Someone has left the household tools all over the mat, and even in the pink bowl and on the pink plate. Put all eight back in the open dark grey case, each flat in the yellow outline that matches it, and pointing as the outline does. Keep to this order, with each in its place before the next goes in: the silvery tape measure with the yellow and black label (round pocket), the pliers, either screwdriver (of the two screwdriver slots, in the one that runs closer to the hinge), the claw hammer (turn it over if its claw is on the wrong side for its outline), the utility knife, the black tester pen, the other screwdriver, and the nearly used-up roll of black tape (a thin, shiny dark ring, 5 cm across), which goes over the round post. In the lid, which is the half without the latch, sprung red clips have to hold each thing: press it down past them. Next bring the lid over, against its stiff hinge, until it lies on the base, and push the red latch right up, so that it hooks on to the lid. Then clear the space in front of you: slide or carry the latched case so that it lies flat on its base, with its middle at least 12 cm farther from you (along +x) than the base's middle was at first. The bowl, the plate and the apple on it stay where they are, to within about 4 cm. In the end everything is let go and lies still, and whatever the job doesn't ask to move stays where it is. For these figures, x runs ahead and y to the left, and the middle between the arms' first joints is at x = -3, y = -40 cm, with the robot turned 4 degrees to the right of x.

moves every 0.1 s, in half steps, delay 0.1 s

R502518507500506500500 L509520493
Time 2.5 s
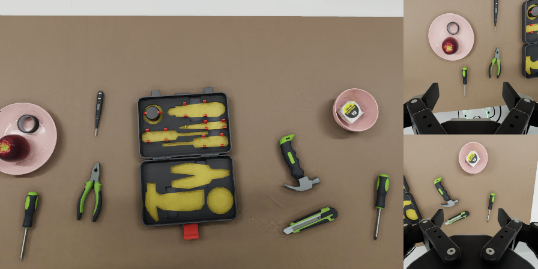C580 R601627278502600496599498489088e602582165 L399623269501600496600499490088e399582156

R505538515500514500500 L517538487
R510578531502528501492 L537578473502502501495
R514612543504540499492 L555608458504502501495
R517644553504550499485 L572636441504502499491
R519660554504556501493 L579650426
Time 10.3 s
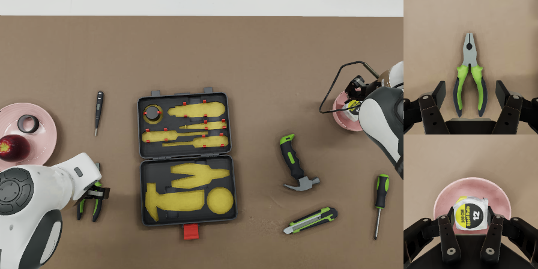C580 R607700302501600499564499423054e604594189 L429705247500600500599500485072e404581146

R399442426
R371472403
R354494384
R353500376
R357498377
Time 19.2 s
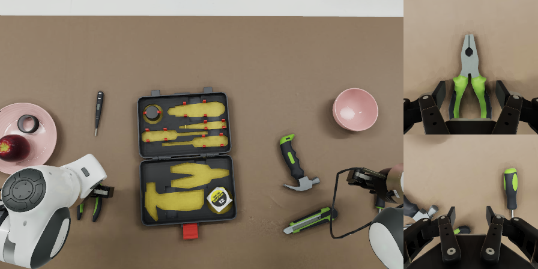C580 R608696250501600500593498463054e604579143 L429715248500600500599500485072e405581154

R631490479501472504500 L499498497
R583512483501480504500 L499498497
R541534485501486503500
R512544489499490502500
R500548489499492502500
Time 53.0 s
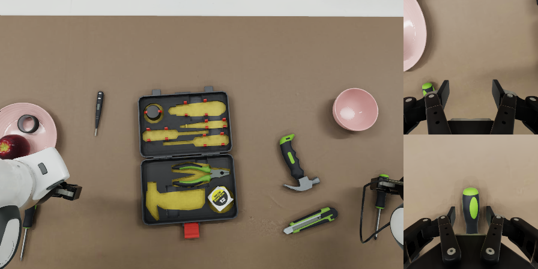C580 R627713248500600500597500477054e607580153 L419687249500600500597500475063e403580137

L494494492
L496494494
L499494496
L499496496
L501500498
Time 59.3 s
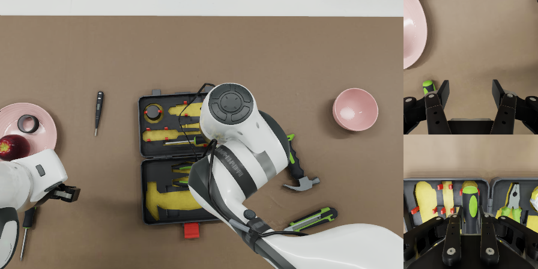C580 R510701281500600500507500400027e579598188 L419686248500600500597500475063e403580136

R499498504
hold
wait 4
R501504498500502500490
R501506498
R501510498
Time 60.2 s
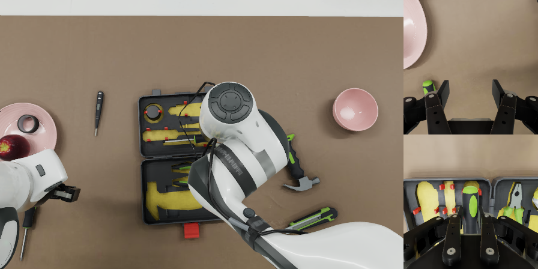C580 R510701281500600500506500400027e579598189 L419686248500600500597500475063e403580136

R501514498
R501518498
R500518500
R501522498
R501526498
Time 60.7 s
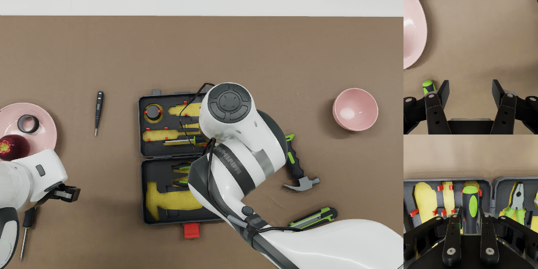C580 R510704281500600500506500400027e578599190 L419686248500600500597500475063e403580136

R503530497
R503532497
R504534495
R504536495
R506532496
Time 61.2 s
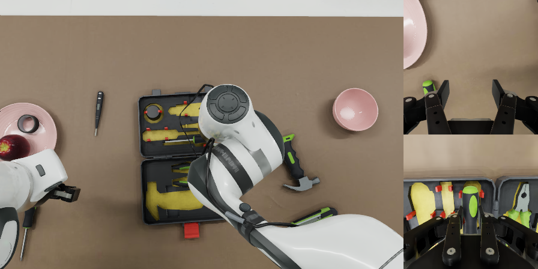C580 R510707282499600499506500400027e578600191 L419686248500600500597500475063e403580136

R506528496
R505522498
R505516498
R506512496
R505508498
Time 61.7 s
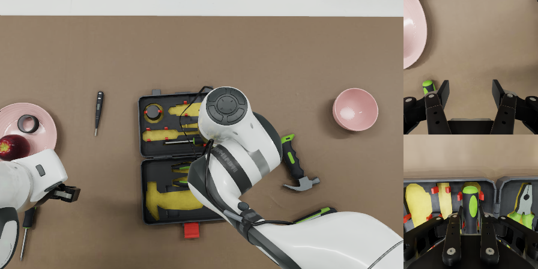C580 R510710281499600499506499400027e577601192 L419686248500600499597500475063e403580136

R505504498
R505504498
R505504498
R505504498
R505504498
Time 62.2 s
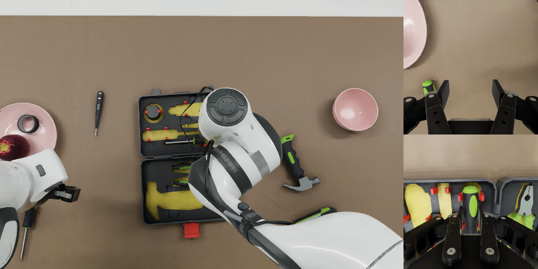C580 R510711281499600500506500400027e577601192 L419686248500600499597500475063e403580136

R505502498
R505502498
R505502498
R505502498
R505502498
R505500498
R505498498
R505498498501502498514
R505498498501502498509
R505498498501502498509
R503498497
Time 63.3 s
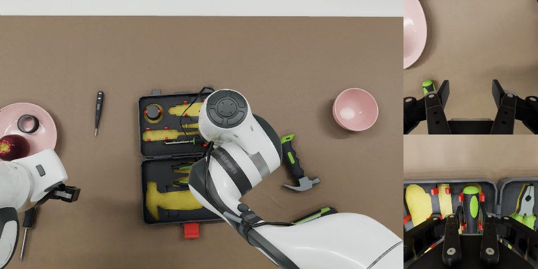C580 R510711282500600501505501400037e577601191 L419686248500600499597500475063e403580136

R500496494
R500496494
R500496494
R500496494
R502496494
R502496494
R504496495
R504496495
R503486497
R503478499
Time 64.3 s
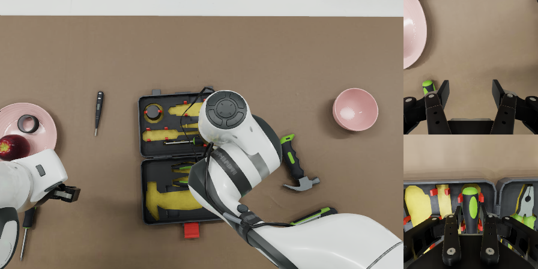C580 R510711281500600501505501400036e577601191 L419686248500600499597500475063e403580136

R500468500
R500462500
R504444499499494502500
R509426499499488502500
R529436497499466502506
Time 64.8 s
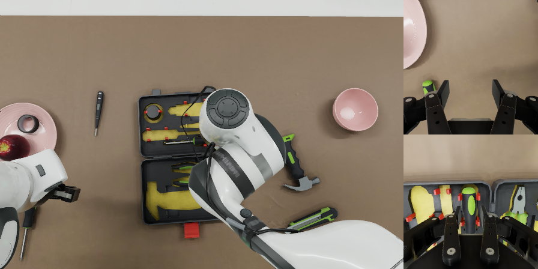C580 R512704280502600501506501400036e579598188 L419686248500600499597500475063e403580136

R546452497497446503506
R568474494497426503511
R582490489496414505506
R589494483496408505512
R590492479496404505507
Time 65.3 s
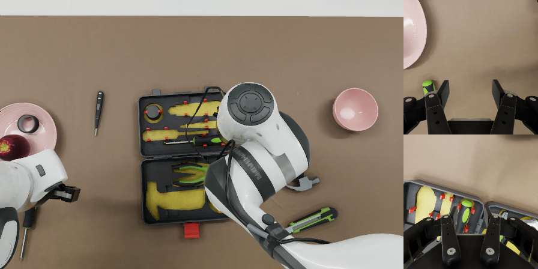C580 R524697280503600500547499412048e584593183 L419686248500600499597500475063e403580136

R586488480497404508512
R582488478499402508506
R579488480499402508512
R579488480499402510507
R579488480499404510506
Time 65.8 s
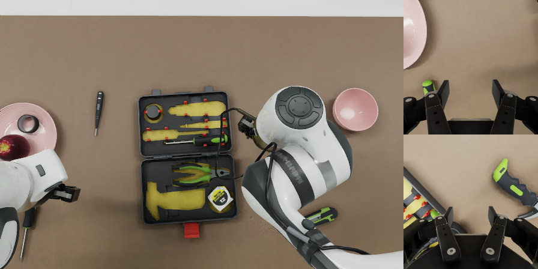C580 R543696277504600499589496455067e591588177 L419686248500600499597500475063e403580136

R579486481499404510500
R576486483499404510500
R574486484500406511500
R562496486500414511500
R555506488501424509500
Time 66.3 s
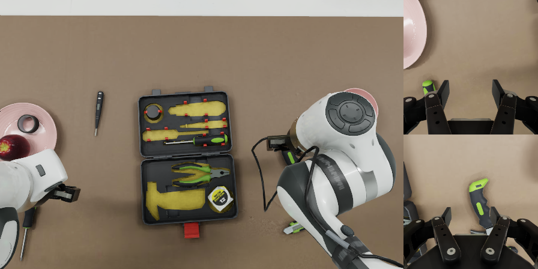C580 R560695274504600498600496508067e595584171 L419686248500600499597500475063e403580136

R530526494501448509500
R507542498503470510500
R492546504503484510500
R487546506503490510500
R487530512502492507500
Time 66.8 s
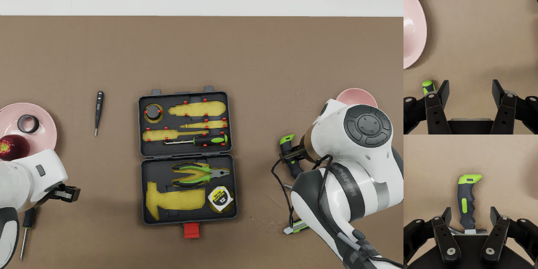C580 R566700271503600499595497532067e597583168 L419686248500600499597500475063e403580136

R488520517502494507500
R486510521502494507500
R486508522502494507500
R486506522502494507500
R486506522502494507500
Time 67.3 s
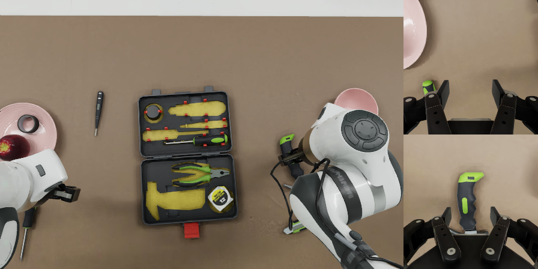C580 R566702270503600499594497533067e597584169 L419686248500600499597500475063e403580136

R489506519500494506500
R490504516500496506500
R492502512
R493498508
R495498502
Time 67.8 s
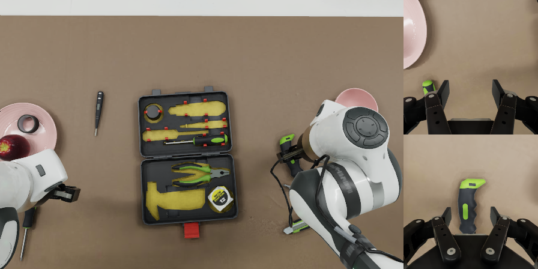C580 R565703272500600500593500536067e597584170 L419686248500600499597500475063e403580136

R496496499
R499498497
R501498496
R503498497
R503498497
R503498497
R501498496
R501498496
R501498496
R501512496
R501526496
R501544496
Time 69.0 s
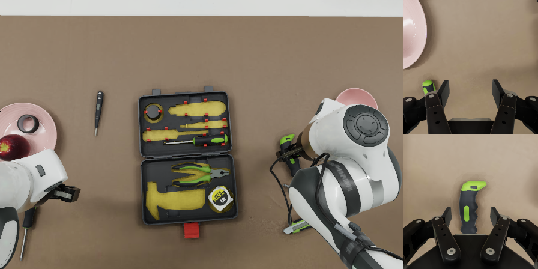C580 R565703273500600500593500536067e597585172 L419686248500600499597500475063e403580136

R501558496
R500556500
R501550503
R503540503
R505534504
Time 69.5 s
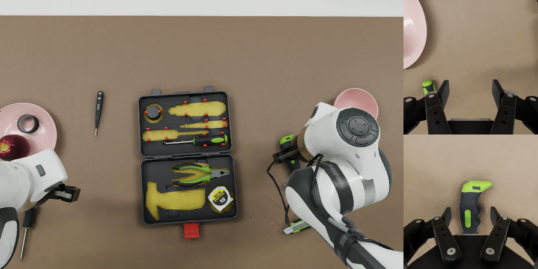C580 R564711272498600498593502536067e597586175 L419686248500600499597500475063e403580136

R507524505
R507518505504502495500
R507512505504502495500
R509510505506502496500
R509510505506502496500
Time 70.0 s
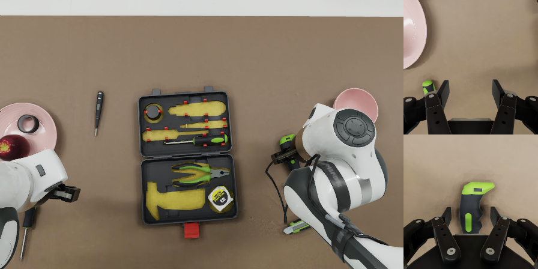C580 R564713272498600498593503536067e597587176 L419686248500600499597500475063e403580136

R509510505506502496500
R508510503504502495500
R504506501
hold
hold
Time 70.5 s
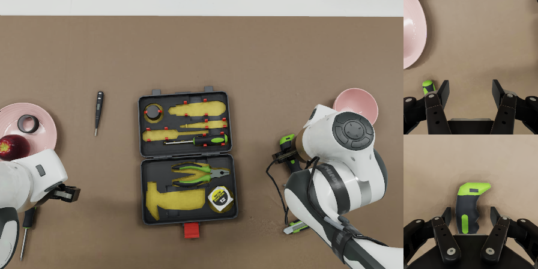C580 R565714272500600500594500535067e597587176 L419686248500600499597500475063e403580136

hold
hold
hold
hold
hold
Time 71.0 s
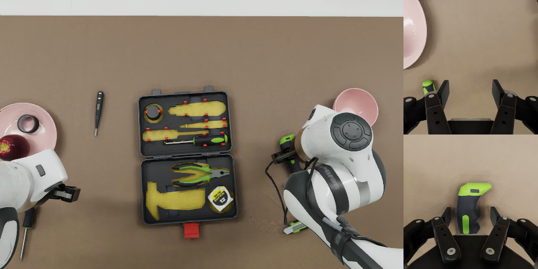C580 R565714272500600500594500535067e597587176 L419686248500600499597500475063e403580136

hold
R500500500500500500460
R500500500500500500460
R500500500500500500460
R500500500500500500460
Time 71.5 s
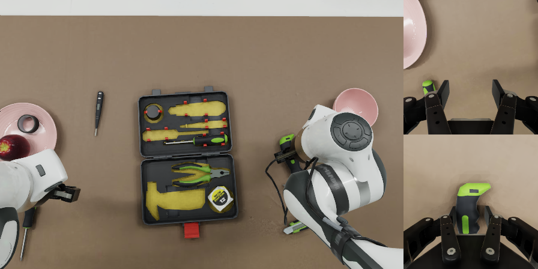C580 R565714272500600500594500535049e597587176 L419686248500600499597500475063e403580136

R500500500500500500460
R500500500500500500460
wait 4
R500480500
R500462500
R500430500
R500400500
R499364497 L509494499500494494500
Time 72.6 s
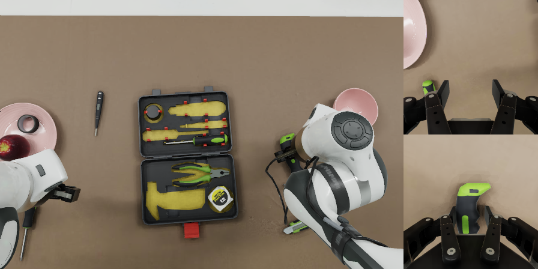C580 R565712273500600500594500535049e597586175 L419686248500600499597500475063e403580136

R496340492 L517488500501490485500
R484338486499502510490 L537476498501482473500
R473344480497502516490 L553464495501476460500
R456370476495506526490 L564454493500472453500
R445394474495508532490 L565448489499470449500
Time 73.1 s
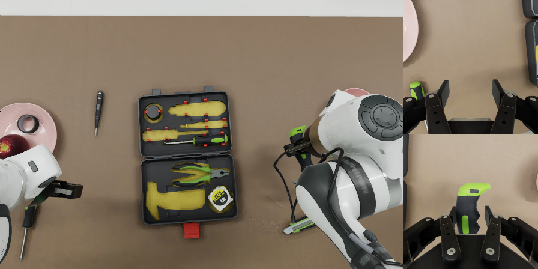C580 R564689274499600501595501531049e597583166 L423684249513599500598487484063e402580136

R432418471493512542490 L569442486498470446500
R422434470491514548490 L567442486498472446500
R418440469489518554490 L567442484496472446500
R416442468489518555490 L567442484496474446500
R415442465486518557490 L567444484492474446500
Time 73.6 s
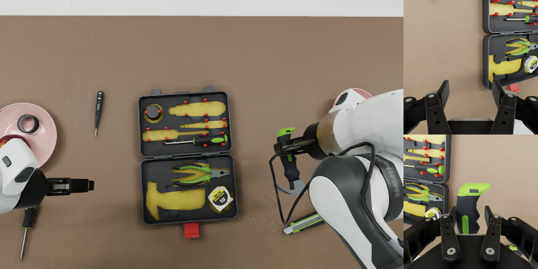C580 R550678271473596498595527518049e597581161 L436675249544590502590456505063e400580134

R414442461486518557490 L566446481492474446500
R414442461486518557490 L566448481490476445500
R412440460486518557490 L564448480488476445500
R412438460484518556490 L564448480486476444505
R410436460484516556490 L564446482483478445505
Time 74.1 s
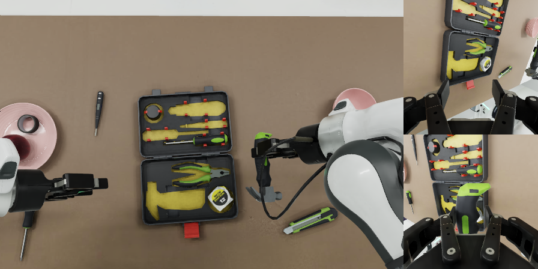C580 R533672267442581494581558498049e597581160 L449666249572570504567430523063e398580133

R410434460482514557490 L564446482482480445505
R408434461482514557490 L563446484482480445500
R409432463481514559490 L562450486479482446500
R410432468481512559490 L562452488477482445500
R409434470479510558490 L560454492473484444500
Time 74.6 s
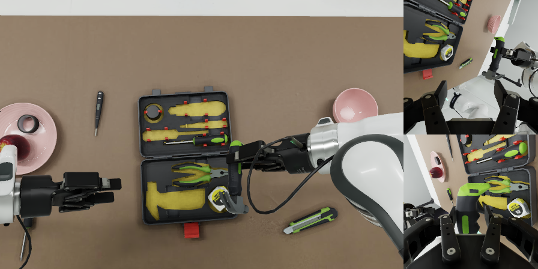C580 R517666262418557492558579478049e597581160 L462656247591542505537415539068e397580134

R409434474479510560490 L560456494471486443500
R406436477479508560490 L556460497472490448500
R407438482478508562490 L553462500473492450500
R410438485479506560490 L542468502476494460500
R414438486479506558490 L531476503482494468500
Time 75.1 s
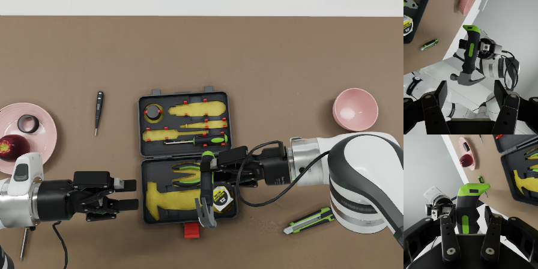C580 R499659255403523491525587457049e595582164 L474647245599508506504416555068e396580139

R431444492485504548490 L516484503486494480500
R448448498490504539490 L506490502491494488500
R469452504498504529490 L499492502494494492500
R482452508503504522490 L497492501496494494500
R488452511507502517490 L497492501496494494500
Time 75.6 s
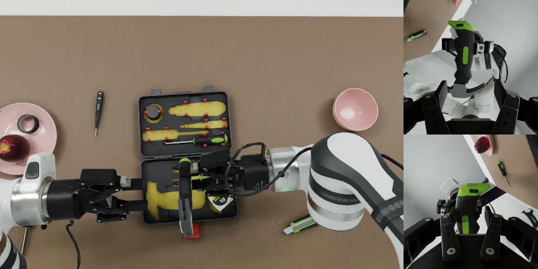C580 R491657253401507490511584447049e594584169 L476646245600503506499418558068e397580142

R490452509507502515490 L497492501496494494500
R490452509507502515490 L498494499496496494500
R490452509507504515490 L499496497
R492460510506504513490 L499496496
R497474508506502508490 L499496497
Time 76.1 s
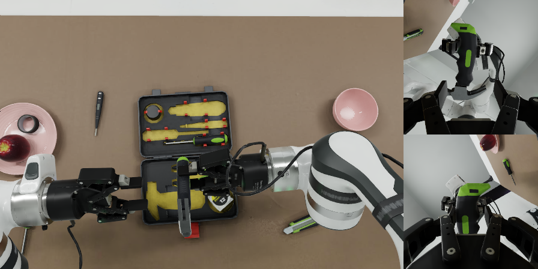C580 R489653254400501491506586449049e594584169 L476646246600500508495420559068e397580142

R501484503 L499496497
R504492501 L499496497
R504498501 L499496497
L499496497
hold
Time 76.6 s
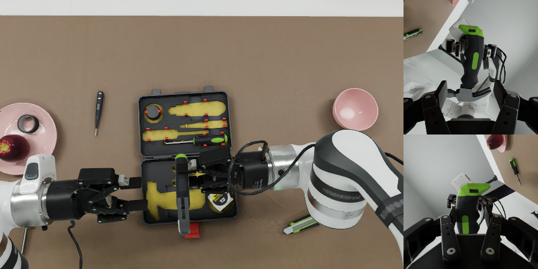C580 R489651254400500492504587450049e594584169 L476646246600499508495420560068e397580141

hold
hold
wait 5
L516500502502500505500
L532500505504502508500
L550498507506504508500
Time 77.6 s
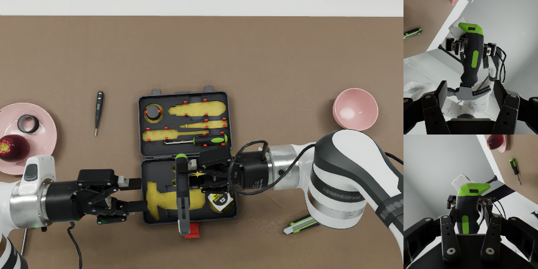C580 R489651254400500492504587450049e594584169 L476645245600500508495420559068e397580141

L564496512506504508500
L573498515504502508500
L578502519502500505500
L569506520
L558510521
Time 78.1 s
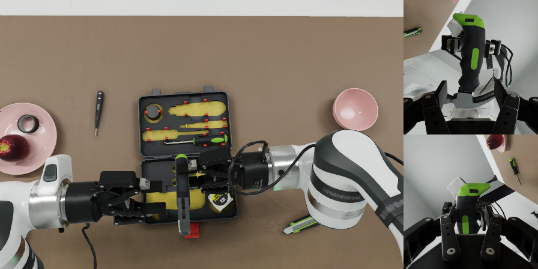C580 R489651254400500492504586450049e594584169 L487644244600502506498418557068e398580141

L547514523
L542514526
L533514527
L525514526
L519514524
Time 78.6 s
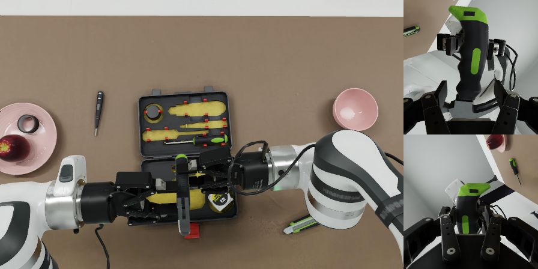C580 R489651254400500492504586450049e594584169 L493643244600502506499418558068e399580142

L517514523
L515512522
L515512522
L514512520
L510510514
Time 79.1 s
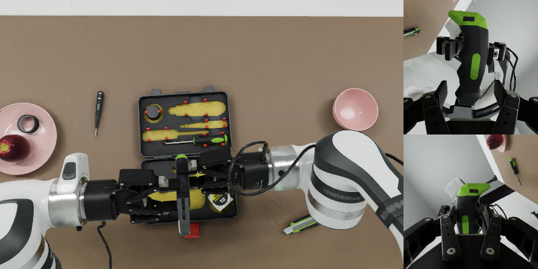C580 R489651254400500492504587450049e594584169 L494644246600503506499419558068e400580143

L505506510
L499502504
L496498501
L494496498
L495496496
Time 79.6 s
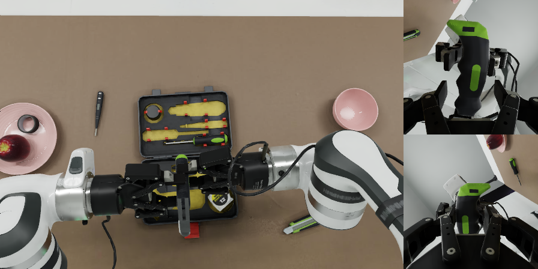C580 R489651254400500492504587450049e594584169 L495646248600504506500418558068e401580146

L495496496
L496496494
L496496494
L498496493
L498496493
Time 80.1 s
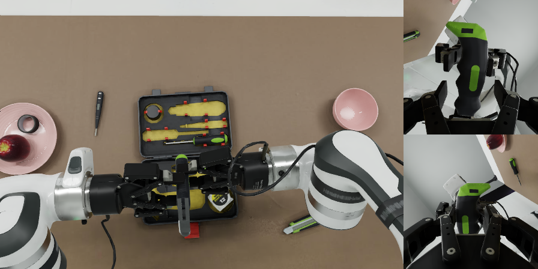C580 R489651254400500492504587450049e594584169 L495646248600504506499418557068e401580146

L498496493
L496498494
L496498494
L498500495500500500460
L498502495500500500460
L499502497500500500460
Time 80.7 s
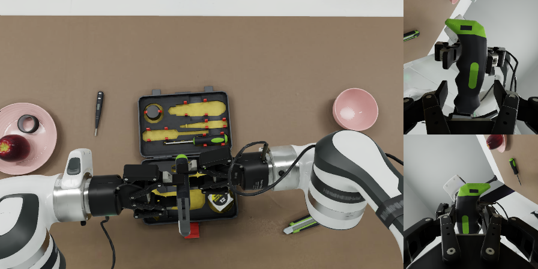C580 R489651254400500492504587450049e594584169 L495645247600503506499418557051e401580145

L500502500500500500460
L499496502500500500460
L499496502500500500460
L499496502500500500460
L499496502
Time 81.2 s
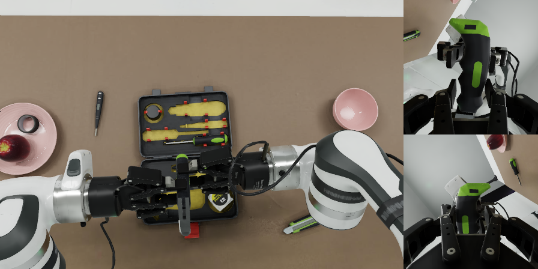C580 R489651254400500492504587450049e594584169 L495645247600504506499418557044e401580145

L499496502
L499496502
L499496502
L499498502
L499498502
L499498502
L499498502
L499498502
L499498502
L499498502
L499498502
L499498502
L499498502
L499498502
L499498502
L499498502
R499502497500500500523 L500498500
R499502497500500500523 L500498500
R499502497500500500523 L502498501
R500502500500500500516 L502498501
L503502497
